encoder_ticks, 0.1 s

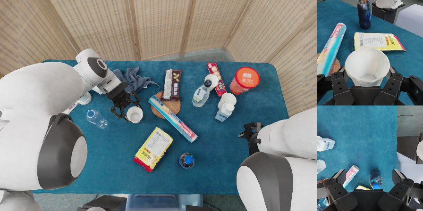R joints 1 -41 0 -154 0 113 46, 328 -244 305, 0 1 -100, -100 1 0, 85. L joints -3 34 9 -107 -40 93 111, 473 146 99, -52 -63 -58, -77 64 0, 65. Camera 244 13 849, 36 3 -93, 11 -99 1
2059,1583,2044,294,2053,3334,2569,85,2013,2438,2148,827,1596,3107,3313,65

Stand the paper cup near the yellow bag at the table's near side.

2059,1583,2044,294,2053,3334,2569,85,2012,2437,2149,826,1601,3104,3310,65
